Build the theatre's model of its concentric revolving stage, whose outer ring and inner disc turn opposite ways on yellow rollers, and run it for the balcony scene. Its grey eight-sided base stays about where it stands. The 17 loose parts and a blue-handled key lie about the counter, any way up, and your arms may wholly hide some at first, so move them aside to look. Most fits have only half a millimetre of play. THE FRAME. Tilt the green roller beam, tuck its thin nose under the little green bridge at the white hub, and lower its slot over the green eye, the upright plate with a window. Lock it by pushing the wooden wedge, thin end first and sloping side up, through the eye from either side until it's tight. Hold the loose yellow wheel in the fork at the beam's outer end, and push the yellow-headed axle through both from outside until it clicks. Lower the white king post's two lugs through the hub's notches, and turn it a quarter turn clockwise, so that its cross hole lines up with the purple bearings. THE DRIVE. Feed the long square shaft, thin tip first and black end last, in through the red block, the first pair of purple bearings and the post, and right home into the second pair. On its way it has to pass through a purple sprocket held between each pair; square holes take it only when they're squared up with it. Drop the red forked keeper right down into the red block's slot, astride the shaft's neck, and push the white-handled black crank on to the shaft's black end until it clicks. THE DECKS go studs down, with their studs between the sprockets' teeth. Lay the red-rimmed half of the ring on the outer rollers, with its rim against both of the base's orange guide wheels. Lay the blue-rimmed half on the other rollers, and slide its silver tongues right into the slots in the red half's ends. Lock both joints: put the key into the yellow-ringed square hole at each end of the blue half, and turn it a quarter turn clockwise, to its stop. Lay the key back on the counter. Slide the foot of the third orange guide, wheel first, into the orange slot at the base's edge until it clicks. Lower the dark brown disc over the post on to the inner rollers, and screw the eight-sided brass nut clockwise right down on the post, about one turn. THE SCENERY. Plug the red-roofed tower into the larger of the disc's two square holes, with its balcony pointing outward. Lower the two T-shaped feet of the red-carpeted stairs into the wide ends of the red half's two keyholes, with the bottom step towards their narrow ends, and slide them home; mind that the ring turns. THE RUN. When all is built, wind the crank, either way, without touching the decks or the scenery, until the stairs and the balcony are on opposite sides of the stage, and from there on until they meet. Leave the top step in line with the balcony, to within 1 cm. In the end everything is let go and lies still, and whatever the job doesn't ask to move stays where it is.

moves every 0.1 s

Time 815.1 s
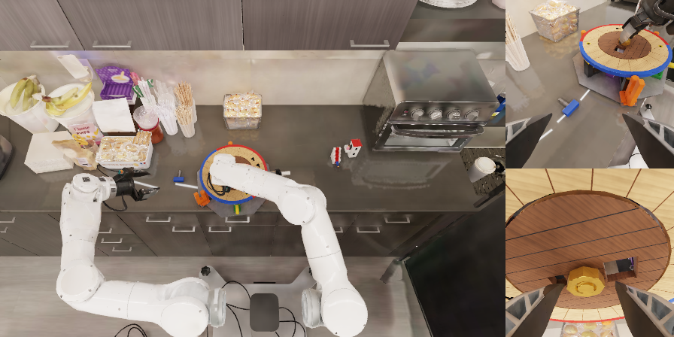C559 R480786416503586551400498509053e538703339 L407767395563561548561500420077e388719288

R503500500500481499500
R504500500500481500500
R504500501500482500500
R504501501500482499500
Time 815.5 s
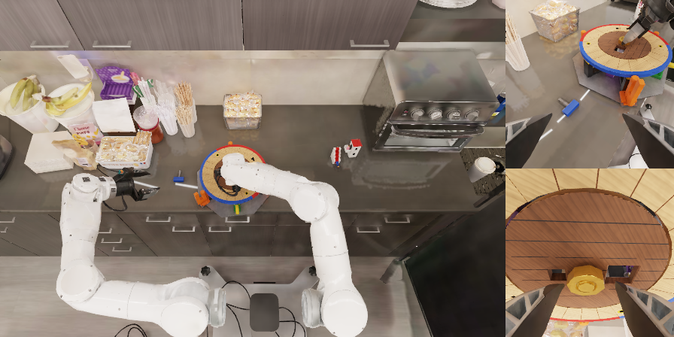C559 R480786416489586549402498481053e546699339 L407767395563561548561500420077e388719288

R503501500500482499500
R503501500500482500500
R503501500500481500500
R504501501500482500500
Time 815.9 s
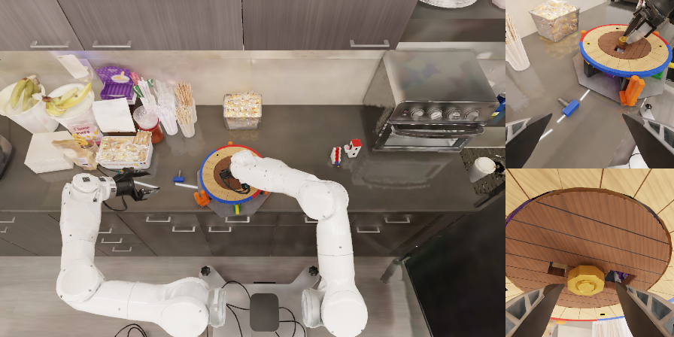C559 R480786416475586544412498453053e552697340 L407767395563561548561500420077e388719288

R503501501500482500500
R503501500500482500500
R503501501500482500500
R503502501500482499500
